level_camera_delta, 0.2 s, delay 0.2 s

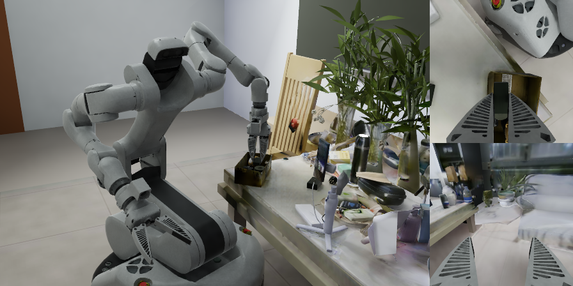R -121 672 997, 62 38 -69, -75 0 -66, 119. L 191 730 1792, 0 100 -1, -96 0 27, 29. Base. Camera 846, 0 34 94, 100 0 0

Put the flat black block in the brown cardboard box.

R500500500 L489511506501506500495 B500500500
